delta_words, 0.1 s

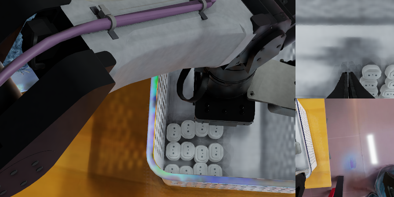R 324 470 162, 12 89 43, 96 0 -26, 90. L 88 739 263, 2 100 2, -7 2 -100, 1. Camera 770, 0 94 34, 100 0 0

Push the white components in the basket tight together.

R right 0 L left 6 down 12 near 18 tipnear 1 tipleft 1 close 1
